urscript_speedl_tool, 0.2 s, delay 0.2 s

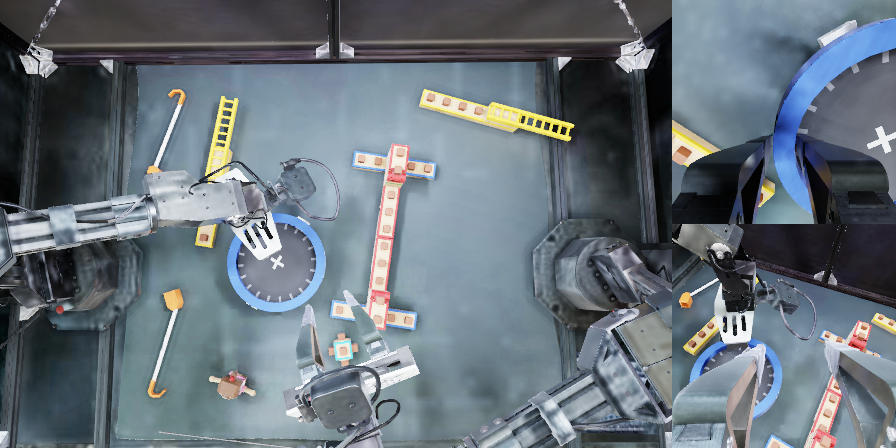R -13 543 -39, -28 39 88, 93 -10 35, 42. L -150 788 91, -1 100 0, 50 1 -87, 17. Camera 853, -1 99 11, 100 1 0

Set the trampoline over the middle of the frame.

speedl(in_tool([-0.058, -0.005, 0.112, -0.07, -0.55, -0.08]), a=5) # right
rq_move(78) # right
speedl(in_tool([-0.041, -0.014, -0.132, 0.00, 0.00, 0.00]), a=5) # left
rq_move(134) # left
